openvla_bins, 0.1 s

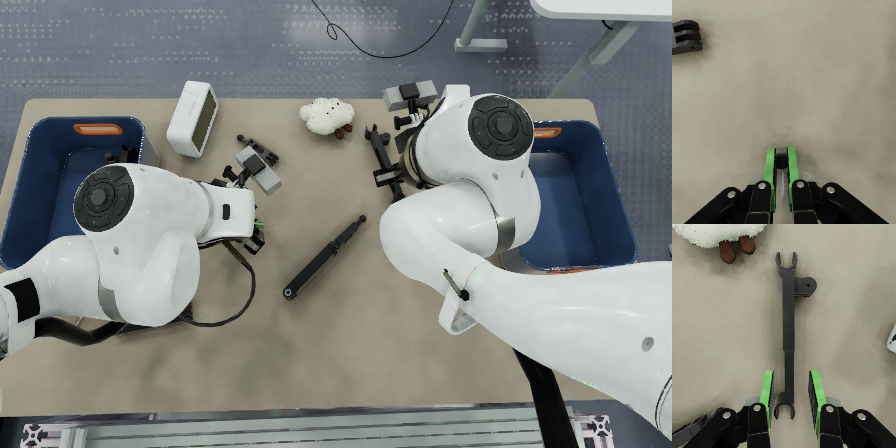R 116 -92 735, -15 -2 99, 95 -28 13, 35. L -152 2 731, 23 6 97, 71 67 -21, 13. Camera 717, 3 -33 -94

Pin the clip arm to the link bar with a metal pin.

128 128 128 128 128 128 99 128 128 127 128 128 128 77
